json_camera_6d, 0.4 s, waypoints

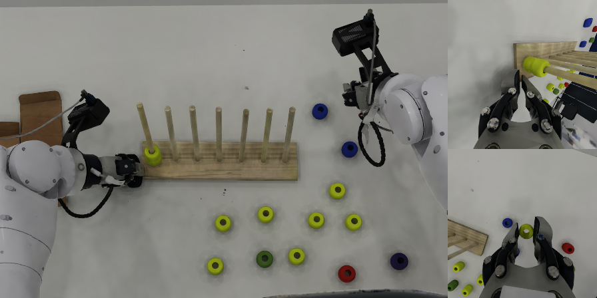R 229 -109 1075, -21 -22 95, 93 -35 13, 28. L -147 38 1089, 62 1 78, 77 -22 -60, 0. Camera 1052, 0 -35 -94
{"right": {"position": [0.229, -0.109, 1.075], "rotation": [-0.305, -0.912, -0.275, 0.928, -0.349, 0.128], "gripper": 0.028}, "left": {"position": [-0.147, 0.038, 1.089], "rotation": [-0.161, -0.976, 0.144, 0.768, -0.216, -0.603], "gripper": 0.000}}

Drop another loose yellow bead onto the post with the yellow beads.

{"right": {"position": [0.110, -0.135, 0.967], "rotation": [-0.307, -0.907, -0.290, 0.924, -0.356, 0.138], "gripper": 0.016}, "left": {"position": [-0.147, 0.038, 1.089], "rotation": [-0.161, -0.976, 0.144, 0.767, -0.216, -0.604], "gripper": 0.000}}
